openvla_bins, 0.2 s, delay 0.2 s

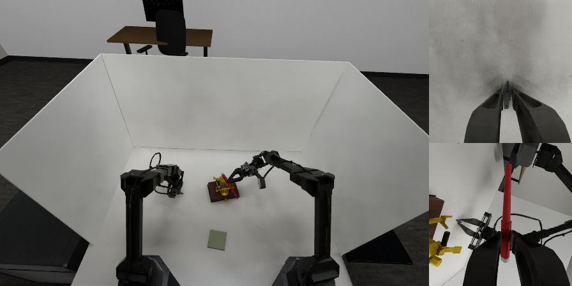R 68 176 877, -86 49 -12, -8 -36 -93, 13. L -198 268 1031, -2 69 72, 20 -71 68, 10. Camera 943, 3 -70 -72

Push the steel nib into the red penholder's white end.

128 128 128 128 128 128 1 128 114 114 128 128 128 0
